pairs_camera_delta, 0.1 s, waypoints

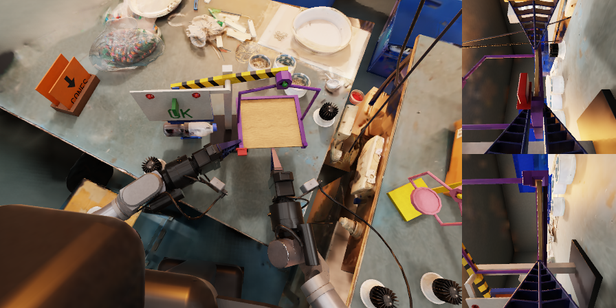R 131 -9 691, -4 -94 35, 0 35 94, 0. L 24 -33 702, 90 -41 16, 0 35 94, 18. Camera 762, 0 -35 -94

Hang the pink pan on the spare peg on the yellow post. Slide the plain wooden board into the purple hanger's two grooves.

R: position x=-7 y=+32 z=-13 rotation rx=+0.2 ry=+0.0 rz=-0.1 | L: position x=-1 y=+2 z=+0 rotation rx=-0.4 ry=-0.7 rz=+0.1 grip=+18
